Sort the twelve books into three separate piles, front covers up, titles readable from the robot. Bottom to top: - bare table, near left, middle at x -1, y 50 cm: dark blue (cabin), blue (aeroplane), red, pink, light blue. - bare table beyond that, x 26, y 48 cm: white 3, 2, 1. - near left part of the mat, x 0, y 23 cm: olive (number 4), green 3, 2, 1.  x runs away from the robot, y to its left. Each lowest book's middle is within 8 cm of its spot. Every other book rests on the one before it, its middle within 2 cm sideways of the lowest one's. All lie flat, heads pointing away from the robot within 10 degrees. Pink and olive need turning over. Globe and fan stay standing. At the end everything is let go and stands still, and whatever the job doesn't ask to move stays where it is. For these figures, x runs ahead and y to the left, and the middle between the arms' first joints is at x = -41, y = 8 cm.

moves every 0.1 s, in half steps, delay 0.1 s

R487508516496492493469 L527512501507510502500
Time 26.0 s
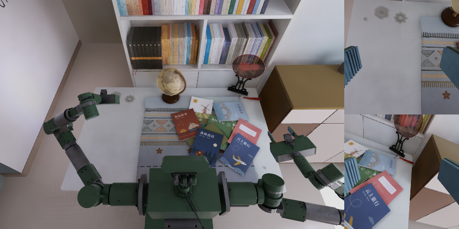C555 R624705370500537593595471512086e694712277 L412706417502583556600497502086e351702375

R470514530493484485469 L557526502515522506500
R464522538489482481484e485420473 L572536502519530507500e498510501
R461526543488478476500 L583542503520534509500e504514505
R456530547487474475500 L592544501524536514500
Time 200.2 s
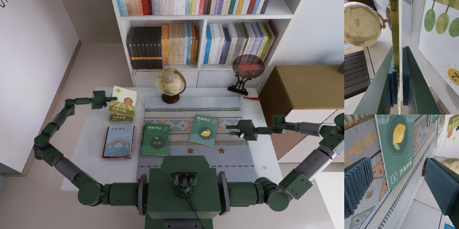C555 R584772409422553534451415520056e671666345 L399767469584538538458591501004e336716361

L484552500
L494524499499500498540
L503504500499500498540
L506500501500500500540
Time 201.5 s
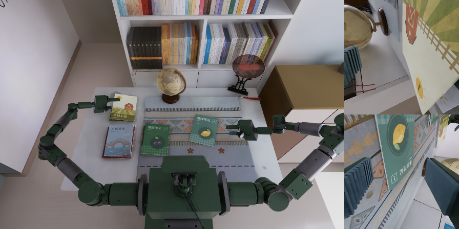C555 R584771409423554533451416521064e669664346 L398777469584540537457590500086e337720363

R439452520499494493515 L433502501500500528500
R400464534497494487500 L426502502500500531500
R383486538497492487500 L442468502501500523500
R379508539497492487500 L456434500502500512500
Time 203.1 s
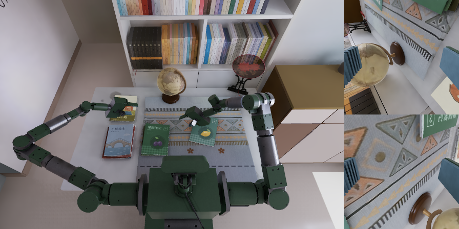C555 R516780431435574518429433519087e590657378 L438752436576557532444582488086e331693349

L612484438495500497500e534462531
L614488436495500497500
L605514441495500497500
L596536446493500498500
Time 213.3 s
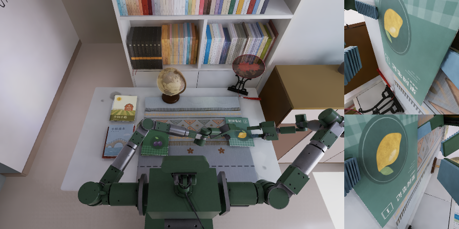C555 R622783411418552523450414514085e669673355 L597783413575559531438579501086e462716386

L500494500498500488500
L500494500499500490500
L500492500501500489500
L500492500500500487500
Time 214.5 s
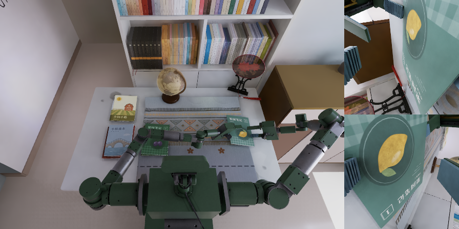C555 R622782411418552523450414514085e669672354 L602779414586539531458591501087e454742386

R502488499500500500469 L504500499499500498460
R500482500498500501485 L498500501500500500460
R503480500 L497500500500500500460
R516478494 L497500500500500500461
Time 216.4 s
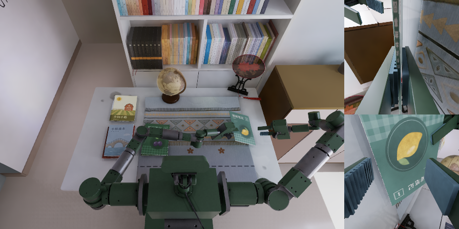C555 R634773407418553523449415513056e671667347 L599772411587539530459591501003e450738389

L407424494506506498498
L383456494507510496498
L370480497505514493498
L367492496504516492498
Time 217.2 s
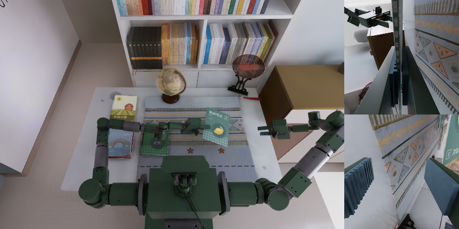C555 R634773407418553523449415514056e671667347 L549757406596528509471595512003e396730396

L364496493491518492498
L363494492491514495498
L366496489493506501498
L366496489494496505498e388456437
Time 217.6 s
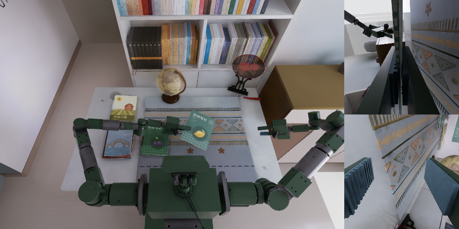C555 R634773407418553523449415514056e671667347 L519757403597523495477597509003e369720388

L368496488499488511498e386456423
L370498488503480516498
L372496490505474519498
L372496490508470522498
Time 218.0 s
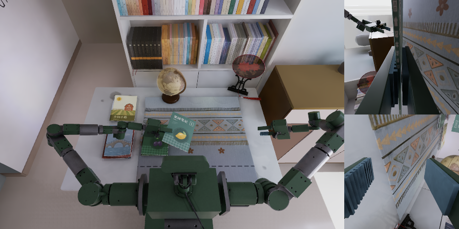C555 R634773407418553523449415514056e671667347 L491757399594533504467594504003e346710371

L375496490511472522498
L377498490511472519498
L414524494509480514498
L449550498506488508498
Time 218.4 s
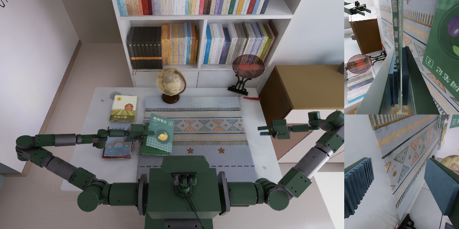C555 R634773407418553523449415514056e671667347 L466758396586545525453588503003e330698349

L467558498501494504498
L479558499
L482550500
L477542501
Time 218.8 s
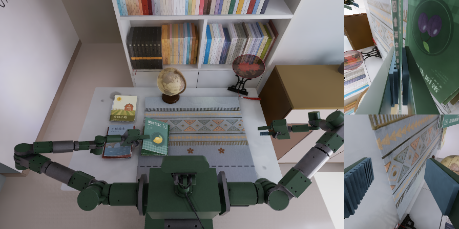C555 R634773407418553523449415514056e671667347 L459770396583548529450586501003e326705344

L489522499500500500540
L502506499500500500540
L506500501500500500540
L506500501500500500540
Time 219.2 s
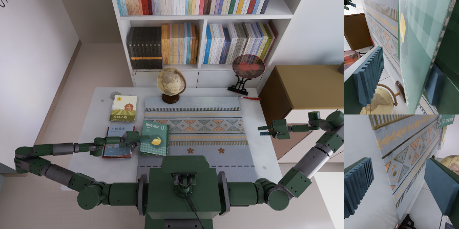C555 R634773407418553523449415514056e671667347 L457774396583548529450587502045e325709343

L504502499500498500532
L504502499500500500514
hold
hold
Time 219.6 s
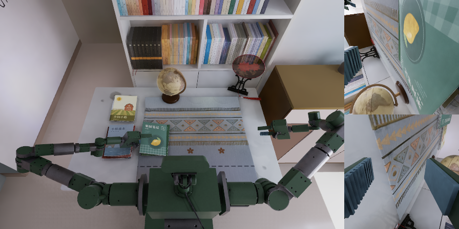C555 R634773407418553523449415514056e671667347 L458774396583548529450586502086e325709343

hold
hold
L474498501500500513500
L447498502501500526500
L434486508504500533500
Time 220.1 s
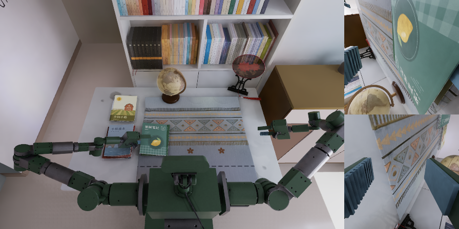C555 R634773407418553523449415514056e671667347 L454775396579553529444583501086e326701343

L428484508504500536500
L443446506504500520500
L461410504504500507500
L467396498
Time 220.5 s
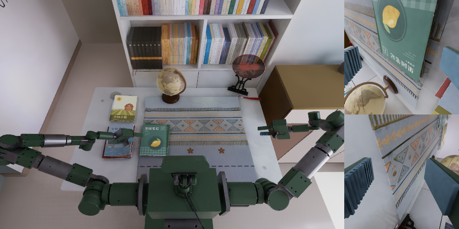C555 R634773407418553523449415514056e671667347 L441768396568567529430571502086e334671337

L468392493
L475414495
L482438497e517462442
L490468498e503486469
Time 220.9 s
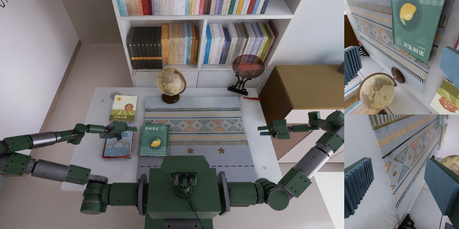C555 R634773407418553523449415514056e671667347 L436749394568567529429571503086e341653321

L497490500
hold
hold
hold
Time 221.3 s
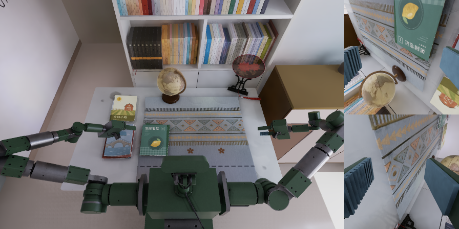C555 R634773407418553523449415514056e671667347 L435746394568567530429571502086e341651318

hold
hold
hold
hold
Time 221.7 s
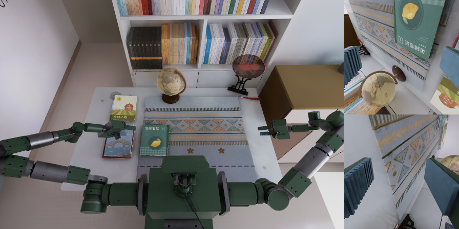C555 R634773407418553523449415514056e671667347 L435746394568567530429571502086e341651318

hold
hold
hold
hold
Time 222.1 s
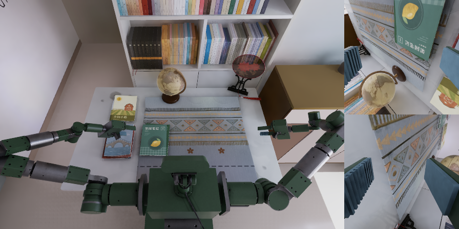C555 R634773407418553523449415514056e671667347 L435746394568567530429571502086e341651318

hold
hold
hold
hold
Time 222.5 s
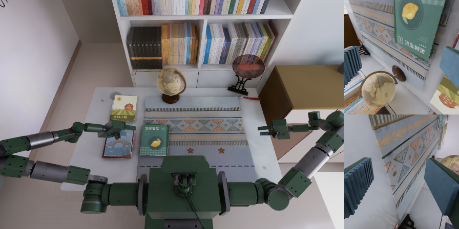C555 R634773407418553523449415514056e671667347 L435746394568567530429571502086e341651318

done
